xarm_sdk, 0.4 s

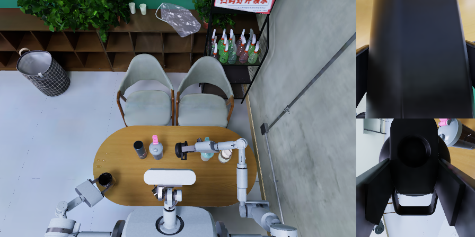R 456 -65 384, 5 89 -46, 18 -46 -87, 41. L 323 443 116, 64 -55 -53, 65 76 0, 81. Camera 65 -22 1526, 46 0 -89, 1 -100 0
right.set_servo_cartesian([456.0, -64.7, 383.9, -118.0, -10.8, 2.4])
right.set_gripper_position(398)
left.set_servo_cartesian([322.8, 442.7, 115.9, -179.6, 57.9, 140.0])
left.set_gripper_position(780)

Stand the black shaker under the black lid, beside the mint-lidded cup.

right.set_servo_cartesian([455.7, -62.5, 386.4, -117.4, -10.6, 2.3])
right.set_gripper_position(0)
left.set_servo_cartesian([355.8, 327.3, 122.7, -183.9, 62.0, 125.8])
left.set_gripper_position(385)
